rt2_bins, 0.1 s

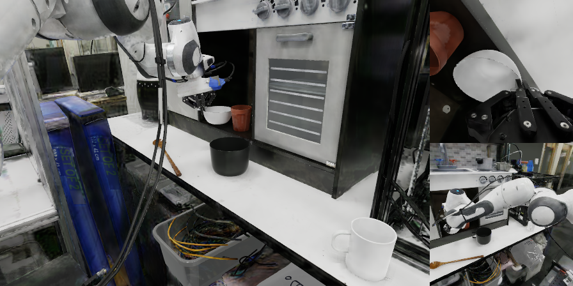R 768 411 137, 40 17 -90, -70 70 -17, 5. Camera 64 -333 395, 67 65 -36, 69 -72 -3

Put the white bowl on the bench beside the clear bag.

0 128 128 129 128 128 128 254
